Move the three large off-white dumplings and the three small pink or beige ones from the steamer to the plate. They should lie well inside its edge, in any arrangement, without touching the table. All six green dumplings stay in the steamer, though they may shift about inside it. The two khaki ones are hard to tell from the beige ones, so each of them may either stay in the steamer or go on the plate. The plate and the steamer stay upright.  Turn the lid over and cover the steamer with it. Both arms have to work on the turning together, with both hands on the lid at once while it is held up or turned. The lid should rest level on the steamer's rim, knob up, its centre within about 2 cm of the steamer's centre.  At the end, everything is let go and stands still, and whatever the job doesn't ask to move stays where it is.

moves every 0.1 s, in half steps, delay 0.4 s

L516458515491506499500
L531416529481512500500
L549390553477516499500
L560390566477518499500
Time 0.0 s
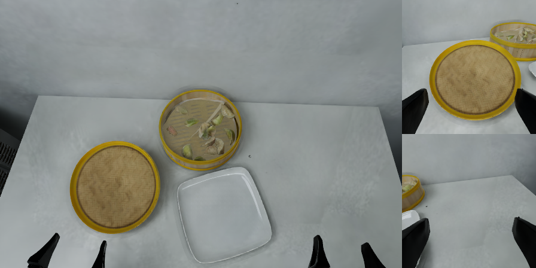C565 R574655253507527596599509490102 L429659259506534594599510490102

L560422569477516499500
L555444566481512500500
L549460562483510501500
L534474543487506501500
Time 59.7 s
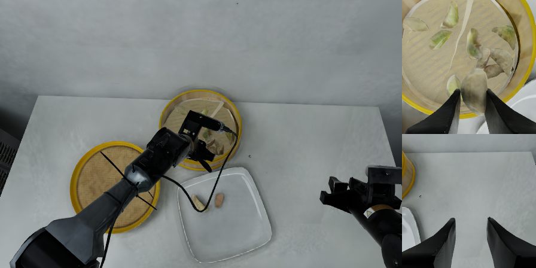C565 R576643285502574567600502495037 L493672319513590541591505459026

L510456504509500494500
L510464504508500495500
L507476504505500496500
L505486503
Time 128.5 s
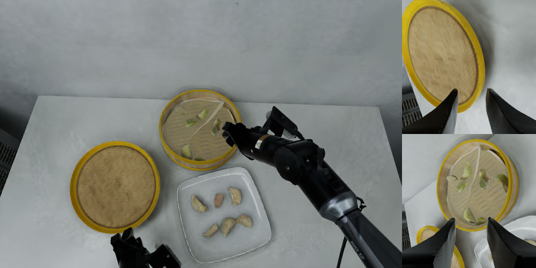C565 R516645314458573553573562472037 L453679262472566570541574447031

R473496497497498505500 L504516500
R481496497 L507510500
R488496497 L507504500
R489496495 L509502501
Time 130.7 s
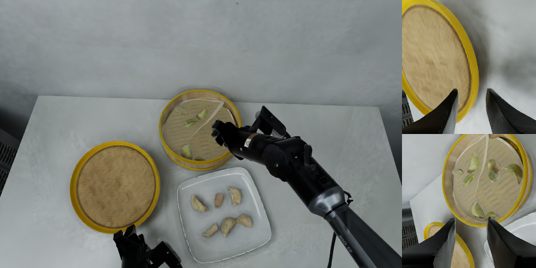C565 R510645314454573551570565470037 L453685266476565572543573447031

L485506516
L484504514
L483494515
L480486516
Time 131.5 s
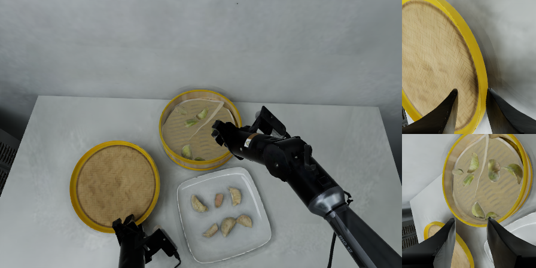C565 R510645314454573551570565470037 L450688273477566571544573447031

L496500500
L496500500
L496500500
L496500500
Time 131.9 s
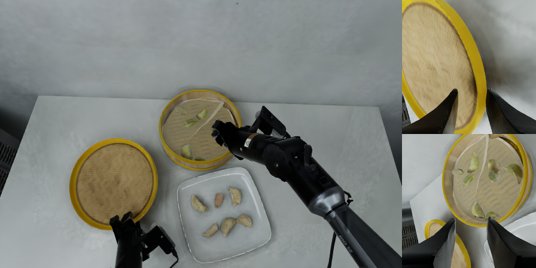C565 R510645314454573551570565470037 L450687274477566572543573447031

L496500500
hold
hold
hold
L497500501499498502469
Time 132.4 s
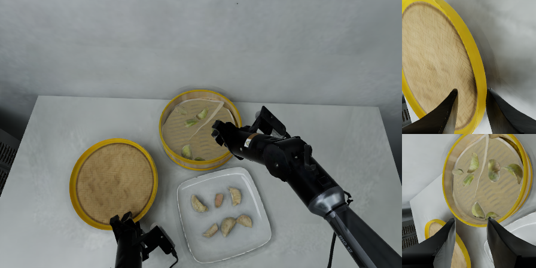C565 R510645314454573551570565470037 L449687274477566572542573446031

L497500501499498502469
L500500500500500500484
L502498501500500500489
L502498501500498500490
L502498501500498500490
R472498506496504514500 L501468506
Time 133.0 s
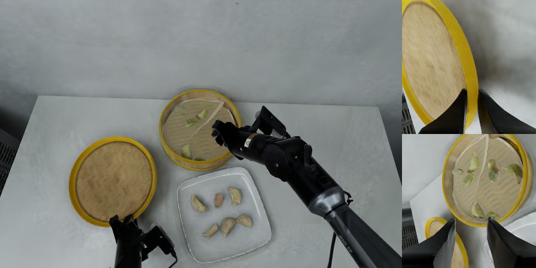C565 R510645314454573551570565470037 L449687274476566571541573446012

R443496511490508527500 L504440509502498497490
R449498510491508525500 L504444509
R442500513488510530500 L505432518505498496490
R435500516486512534500 L507420523504494490490
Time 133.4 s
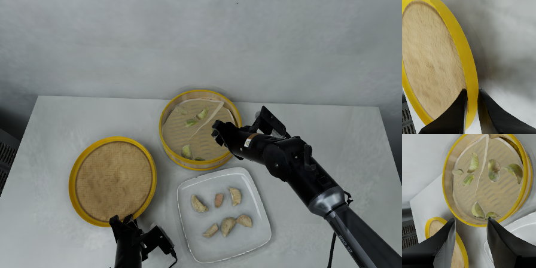C565 R510645314454573551570565470037 L449687273476566571542573446012

R449500517487510527500 L506434520504496493490
R445500515486512529500 L505430522503494492490
R439498518484512533500 L507424526501492487490
R453500515487512527500 L508434524503494488490
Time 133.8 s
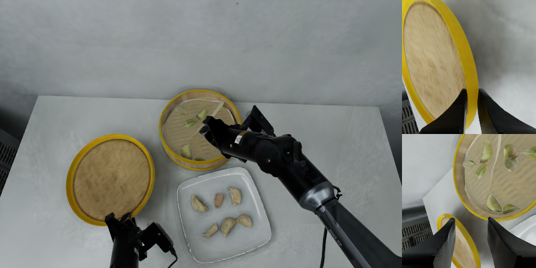C565 R500643316444567549557574464037 L449677275477568570548570447012

R448500514486512529500 L509430527503496488490
R443498516482514531500 L510424533504494483490
R454498516486512526500 L511436528504496486490
R453500515485512528500 L512430534504496486490
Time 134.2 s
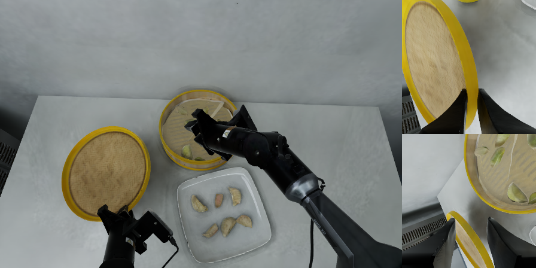C565 R492642317437562547545578457037 L450669277478570568554567449011

R445500515482514531500 L511424538504494483490
R457500515484512525500 L511434535504496486490
R454502513483512527500 L512430541506496483490
R450500516481514530500 L512424545506494480490
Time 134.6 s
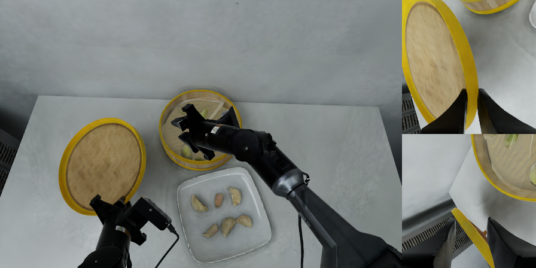C565 R483641319430555546529581448037 L451660281480572566563561452011

R463502514484512525500 L512434541505496484490
R458504514481512526500 L513434546506498483490
R454502516477512528500 L512432555505496482490
R464502515482512524500 L512442548507498485490
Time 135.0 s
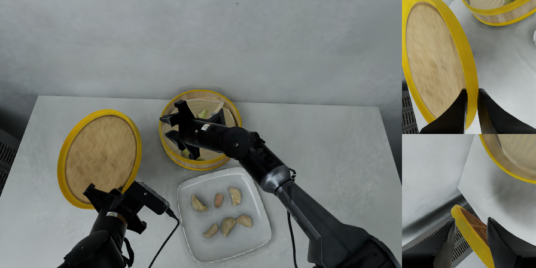C565 R476641321426548546516580442037 L451652285482575564571555456011

R462506511479512525500 L512438555508498484490
R458506514477514528500 L510434563507494481490
R468506513481512523500 L511444554508498484490
R468508513479512522500 L510444556510498485490
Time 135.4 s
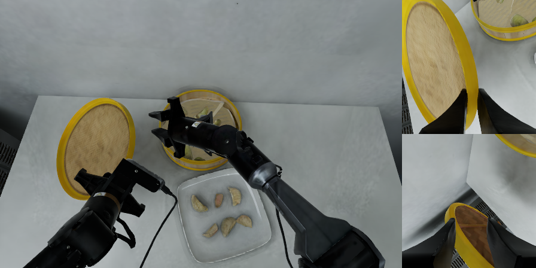C565 R469640323421541546501575434037 L451643291485577562579547461011

R471508512479510522500 L508446558510498485490
R471508512479510522500 L509444560510496485490
R479510508485508516500 L509454546510500488490
R483510508487508513500 L508460540511500490490
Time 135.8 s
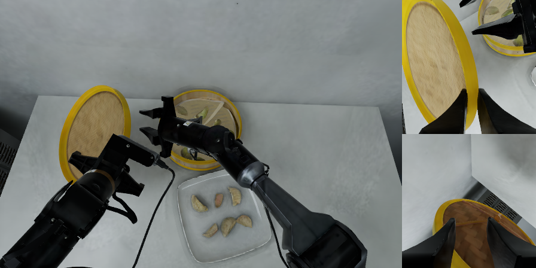C565 R462640324419535547487567427037 L451637298489579560586538466011

R485510509488508511500 L508462540510502492490
R486508508488506511500 L508460540511502493490
R489510507489506510500 L507460538511502493490
R490510505489506510500 L506462535513502494490
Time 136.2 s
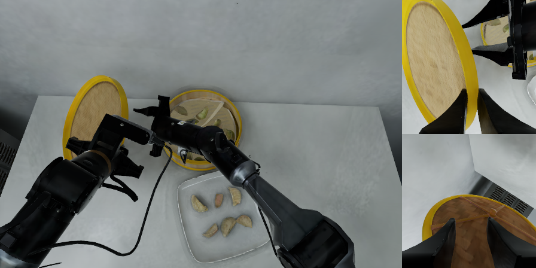C565 R458641325417530548477559423037 L452633304492580559590531469011

R490510505490506508500 L505464534513502494490
R490510505490504508500 L506464535513502494490
R491510506491504506500 L506462535513502494490
R494510506491504506500 L507464530514502497490
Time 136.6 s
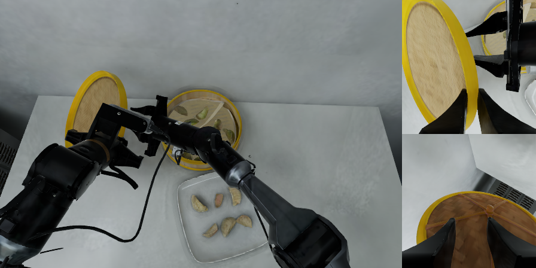C565 R456641326417528548472555421037 L452631308494581558592527471011

R497510505492504505500 L507468523514504497490
R498510503493502503500 L504470519513504499490
R498510503494502501500 L504470519513504499490
R499510502 L504470519514506500490
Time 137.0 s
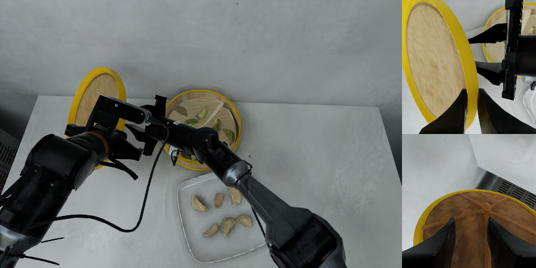C565 R455641327417527549469552421037 L452630310495581558593525473011

R499510502 L505470518514506500490
R499510502 L505474518513506499490
R499508502 L504478512510504499490
R500504500 L502484508507502500490
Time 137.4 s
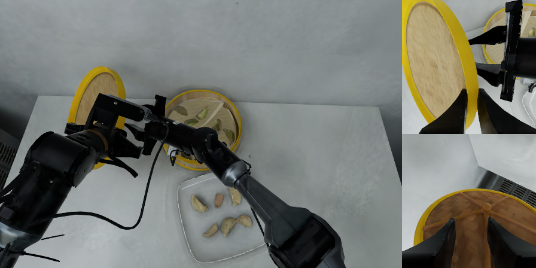C565 R455641327417526550468551420037 L452630310495581558593524473011

L501492503
L500496500
hold
hold
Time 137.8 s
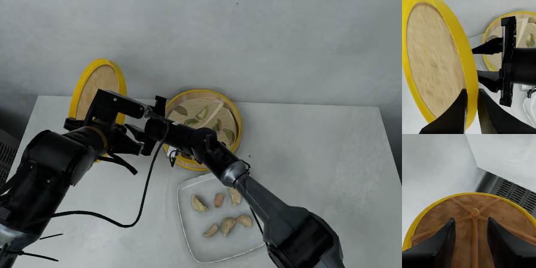C565 R455643327418527550468550419037 L453627313497579562593525472011

hold
hold
hold
hold
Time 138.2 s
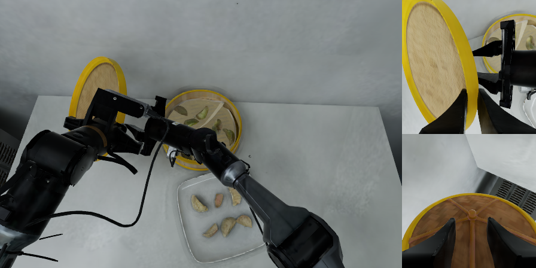C565 R455643327418527550468550419037 L453627313497578562593525472011

hold
R485500505503496507500
R469500508504494512500
R456500513506490516500
R449502510508486517500
R451502507508486517500
R457500504508486514500
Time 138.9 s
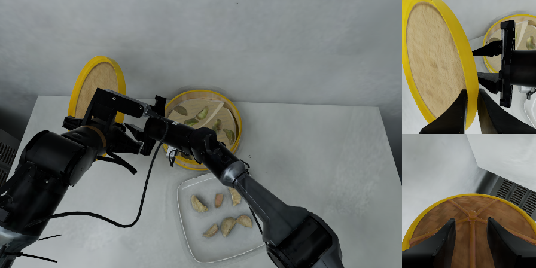C565 R454643328417526550467550420037 L452626313497578563593526473011

R464500501506488513500
R477498499504492509500
R481498500501494506500
R481498500502496504500
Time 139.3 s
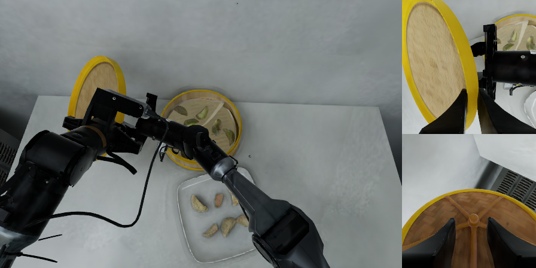C565 R447644331413516547466549420037 L452626313497578563593526473011

R480498502
R480502502
R482504503
R486504503
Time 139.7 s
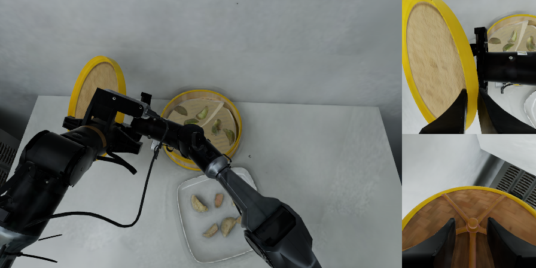C565 R443644332411512545466550420037 L452626313497578563593526473011

R492504502
R496504500
R497504501
hold
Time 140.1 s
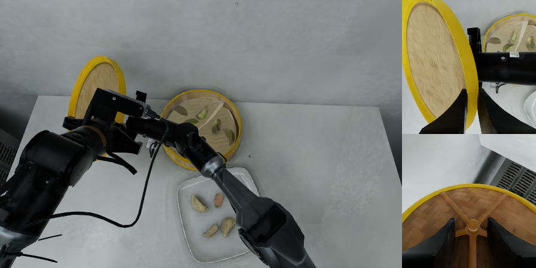C565 R440644333411510543467550420037 L452626313497578563593526472011

hold
hold
hold
hold
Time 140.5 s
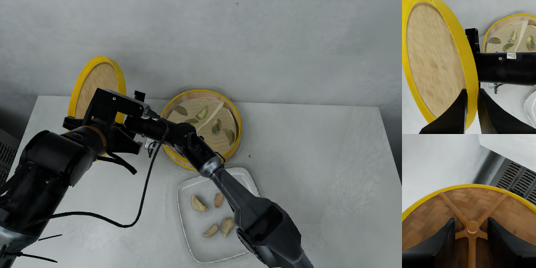C565 R439644333410511543467550420037 L452627313497578563593526472011

hold
hold
R501500498500498500462
R501500498500498500462
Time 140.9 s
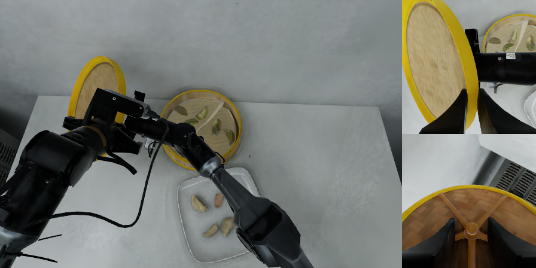C565 R439644333411511543467550420037 L452627313497578563593526472011

R500500500500498500477
R500500500499498502485
R501500498499498502485
R499500497500498500485
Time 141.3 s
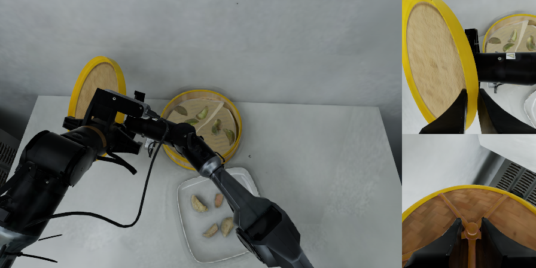C565 R439644333410511543467550420015 L452626313497578563593526472011

R511494493505498496490 L509498494503498495490
R523488491508498491490 L517494487506498490490
R545482486516498482490 L533486478515498481490
R562472485522498476490 L546476472522498473490
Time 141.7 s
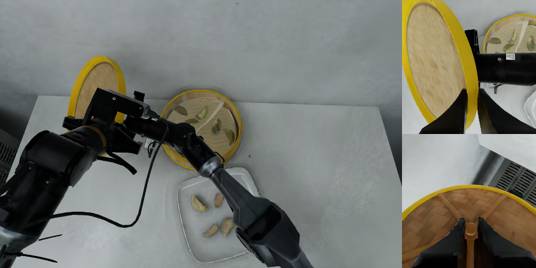C565 R439644333410510543467550420015 L452626313497578563593526473011

R577466483527498469490 L556470467525498468490
R584462480529498466490 L561466463527498465490
R561470486519500477490 L544476476519498474490
R561472486518500476490 L542476475517500473490
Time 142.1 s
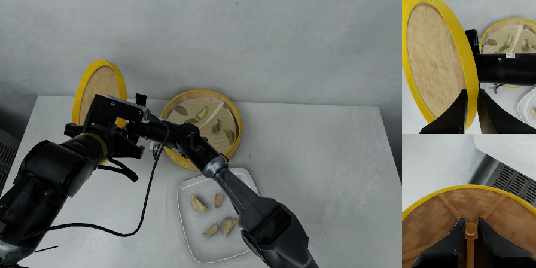C565 R444644329410517541474556421015 L456626309502575566595519476011

R567472481519500470490 L545474470518500469490
R552476486515502476490 L535480475513500475490
R559472485517502473490 L539476473514500474490
R568470479518504469490 L542474467515502469490
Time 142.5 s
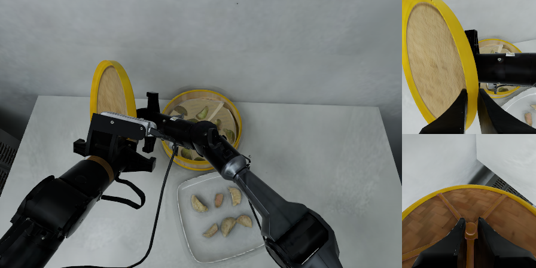C565 R453639326413524542484567428015 L463622304511566574597507479011

R555476485513504475490 L534480477512502474490
R560472484514504471490 L536478473511502471490
R566470478514504466490 L539476468511502467490
R554476482512504474490 L531482474509502475490
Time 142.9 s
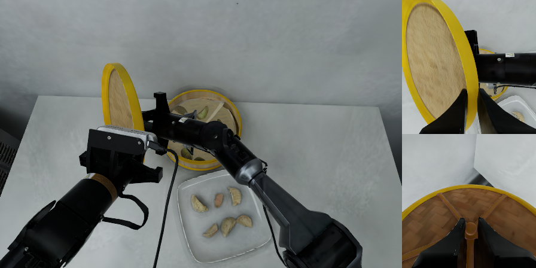C565 R463635322417535543497575434015 L470618298521556580598492479011

R558472480511506471490 L533478474508504472490
R565468475511506467490 L536476469509506468490
R551476480509504475490 L528482475507504474490
R554472478508506472490 L527480472505504473490
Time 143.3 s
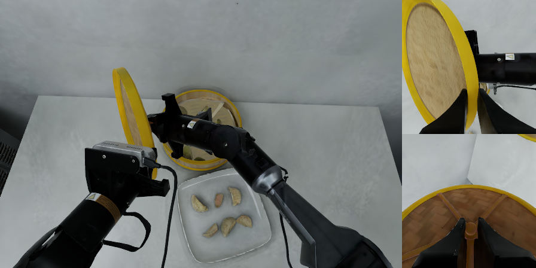C565 R470631318423545546508578438015 L475615294530548582595479478011

R553472477509506470490 L526480474505504473490
R551476480508506472490 L523482475503504476490
R546476484506506475490 L520484480502504478490
R537476486506506480490 L515486484502502482490
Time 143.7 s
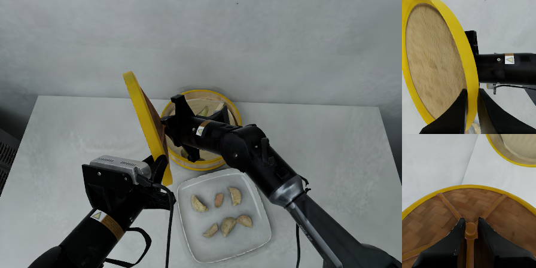C565 R479627315432555549520578440015 L481611289539539584590464475011

R534478488505504482490 L512488484501502484490
R528478489505504484490 L510488488501502487490
R523482493506504487490 L508490491502502489491
R520482494506504490490 L505492492501502491490
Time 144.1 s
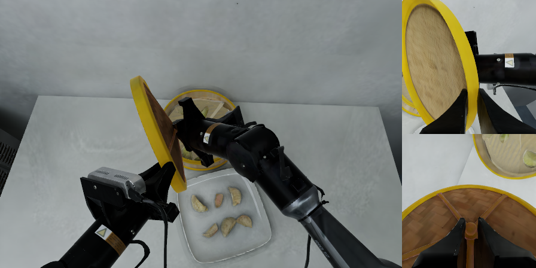C565 R486624311442563551529575441015 L485608285546531583583452472011

R518482495505502492490 L504494493500500493491
R515484495505502492490 L504492493500500493491
R517482496505502492490 L503492495500500493491
R511484498505502492490 L502494497
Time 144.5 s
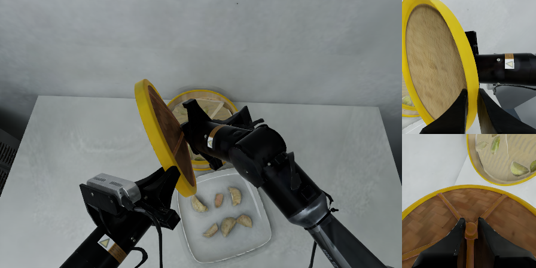C565 R491622308449568553535572440015 L487606283550526582578445470011

R507486500506500494490
R503488502507500497490
R502490504506500499490
R501490506 L498502503
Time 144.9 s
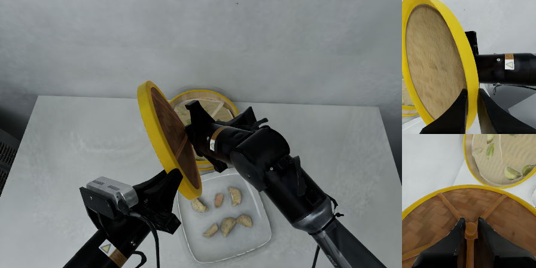C565 R493621307453571553537570439015 L488605282553524582575441469011

R500492504 L498502503
R500492504 L498502503
R500492504 L498502503
R500494504 L498502503
